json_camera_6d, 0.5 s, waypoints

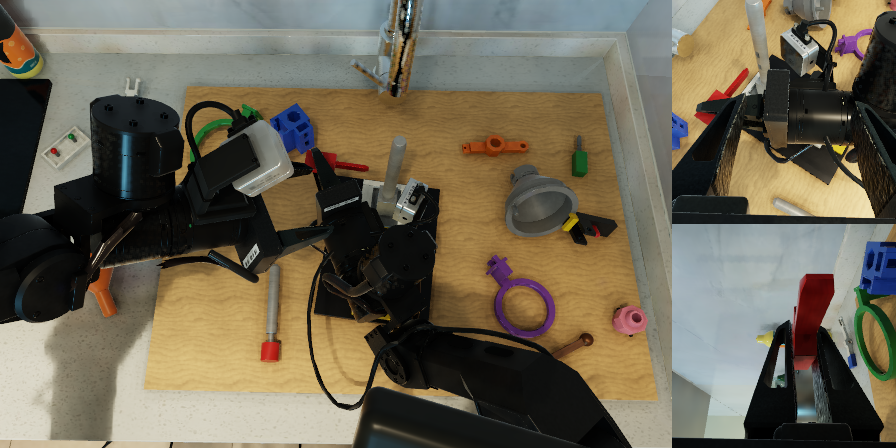R -26 -73 632, -37 -87 34, 0 37 93, 10. L -26 -21 513, 81 -15 57, 38 87 -32, 59. Camera 706, 0 -36 -93
{"right": {"position": [-0.026, -0.073, 0.632], "rotation": [0.930, -0.339, 0.138, -0.005, 0.367, 0.930], "gripper": 0.010}, "left": {"position": [-0.026, -0.021, 0.513], "rotation": [0.445, -0.477, -0.758, 0.383, 0.867, -0.320], "gripper": 0.059}}

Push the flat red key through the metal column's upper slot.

{"right": {"position": [-0.019, -0.073, 0.630], "rotation": [0.932, -0.334, 0.137, -0.005, 0.366, 0.930], "gripper": 0.000}, "left": {"position": [-0.026, -0.020, 0.514], "rotation": [0.448, -0.480, -0.755, 0.384, 0.865, -0.323], "gripper": 0.060}}
